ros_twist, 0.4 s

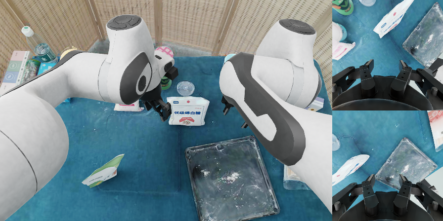R 501 -196 213, -24 8 -97, -60 -79 8, 57. L 496 54 210, -19 -18 -97, -57 -78 26, 60. Camera 248 -1 872, 36 3 -93, 10 -100 0

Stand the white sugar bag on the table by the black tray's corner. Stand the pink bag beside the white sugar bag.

right_twist: {linear: {x: 0.052, y: 0.068, z: 0.006}, angular: {x: -0.03, y: 0.07, z: -0.46}}
right_gripper: {position: 0.060}
left_twist: {linear: {x: 0.071, y: 0.087, z: 0.003}, angular: {x: -0.14, y: -0.09, z: -0.43}}
left_gripper: {position: 0.060}
